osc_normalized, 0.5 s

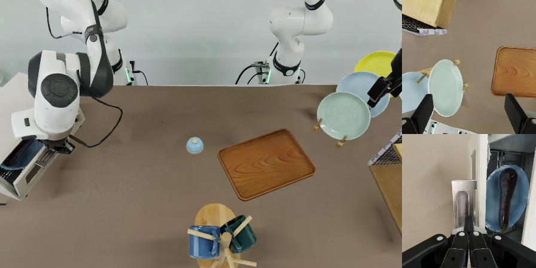R 572 -453 178, -15 -44 -88, -34 -82 47, 0. L 516 499 317, -1 0 -100, 41 -91 -1, 86. Camera 1052 -30 901, -59 3 -81, 2 100 2

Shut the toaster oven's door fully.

[-0.092, -0.235, 0.094, 0.286, -0.105, 0.004, 0.99, 0.000, 0.000, 0.000, 0.000, 0.000, 0.000, -0.96]
